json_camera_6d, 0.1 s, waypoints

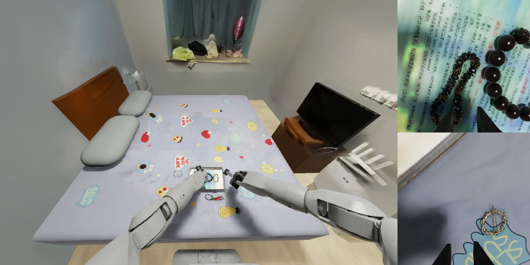R 274 380 933, 3 48 88, 63 -69 35, 18. L 27 399 995, 7 53 85, 96 -27 9, 20. Base. Camera 1022, 0 -71 -70
{"right": {"position": [0.274, 0.380, 0.933], "rotation": [-0.778, -0.540, 0.322, 0.628, -0.693, 0.354], "gripper": 0.018}, "left": {"position": [0.027, 0.399, 0.995], "rotation": [-0.273, -0.805, 0.526, 0.960, -0.266, 0.092], "gripper": 0.020}, "base": [0.000, 0.000, 0.000]}

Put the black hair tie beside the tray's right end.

{"right": {"position": [0.259, 0.385, 0.929], "rotation": [-0.773, -0.543, 0.329, 0.634, -0.679, 0.369], "gripper": 0.020}, "left": {"position": [0.036, 0.380, 0.986], "rotation": [-0.282, -0.797, 0.534, 0.957, -0.273, 0.098], "gripper": 0.021}, "base": [0.000, 0.000, 0.000]}
